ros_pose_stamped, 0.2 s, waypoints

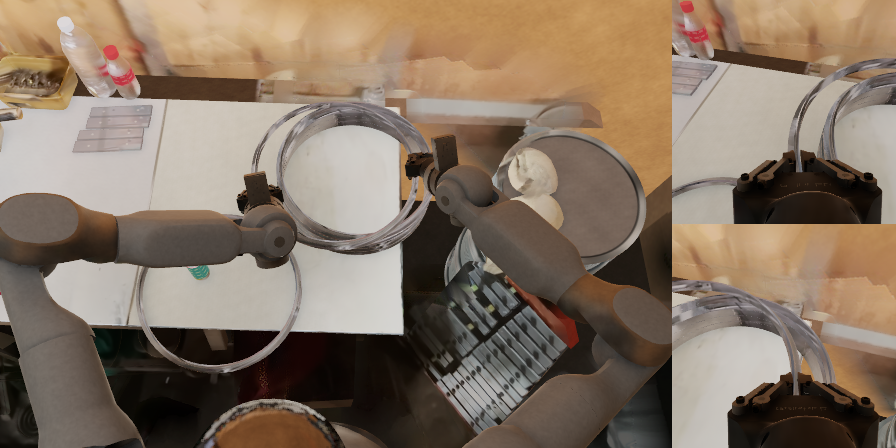R 693 -214 152, 68 19 -71, 27 -96 0, 7. L 604 126 150, 68 19 -71, 26 -97 -1, 9. Camera 28 -41 1259, 40 -1 -91, 3 -100 2
right_pose: {position: {x: 0.6930, y: -0.2136, z: 0.1517}, orientation: {x: -0.917, y: -0.125, z: -0.376, w: 0.050}}
right_gripper: {position: 0.0070}
left_pose: {position: {x: 0.6037, y: 0.1259, z: 0.1504}, orientation: {x: -0.917, y: -0.120, z: -0.378, w: 0.053}}
left_gripper: {position: 0.0085}

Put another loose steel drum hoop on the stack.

right_pose: {position: {x: 0.7233, y: -0.2552, z: 0.1456}, orientation: {x: -0.916, y: -0.119, z: -0.379, w: 0.046}}
right_gripper: {position: 0.0000}
left_pose: {position: {x: 0.6345, y: 0.0863, z: 0.1445}, orientation: {x: -0.915, y: -0.121, z: -0.381, w: 0.049}}
left_gripper: {position: 0.0000}
